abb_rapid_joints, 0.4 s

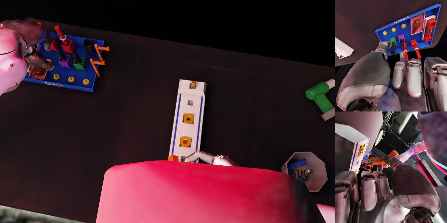R joints 67 -53 -30 112 -50 -43 25, 263 6 110, -12 96 -24, -98 -7 21, 11, tips -47 -79 195, -45 -98 196, -28 -75 101, -8 -76 93, 11 -84 84. L joints 115 -66 -41 90 -82 8 -24, 514 400 151, 5 8 -100, 91 40 8, 39, tips -51 71 197, -48 119 196, -28 79 96, -7 80 91, 13 87 82. Camera 172 37 790, 34 4 -94, 13 -99 0
T_ROB_R: MoveAbsJ [67.3,-53.1,-30.3,111.5,-50.3,-42.7,25.4], vmax, fine, tool0;
T_ROB_R: g_MoveTo 10.8;
T_ROB_R: Set_thumb [-46.7,-79.3,195.1];
T_ROB_R: Set_index [-44.7,-98.3,195.6];
T_ROB_R: Set_middle [-28.2,-74.6,101.0];
T_ROB_R: Set_ring [-8.3,-75.7,92.6];
T_ROB_R: Set_little [11.3,-83.8,83.7];
T_ROB_L: MoveAbsJ [115.2,-65.8,-41.0,90.1,-82.1,7.9,-24.4], vmax, fine, tool0;
T_ROB_L: g_MoveTo 38.8;
T_ROB_L: Set_thumb [-51.1,70.6,196.7];
T_ROB_L: Set_index [-48.5,119.1,195.7];
T_ROB_L: Set_middle [-27.6,78.8,96.4];
T_ROB_L: Set_ring [-6.8,80.0,90.6];
T_ROB_L: Set_little [12.5,86.6,82.0];

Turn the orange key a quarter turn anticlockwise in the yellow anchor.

T_ROB_R: g_MoveTo 0.0;
T_ROB_R: Set_thumb [-46.9,-79.0,195.3];
T_ROB_R: Set_index [-44.8,-98.6,195.7];
T_ROB_L: MoveAbsJ [112.0,-65.5,-39.7,91.8,-86.0,2.0,-19.3], vmax, fine, tool0;
T_ROB_L: g_MoveTo 41.2;
T_ROB_L: Set_thumb [-50.9,71.2,196.5];
T_ROB_L: Set_index [-48.2,118.3,195.5];
T_ROB_L: Set_ring [-6.8,79.9,90.6];
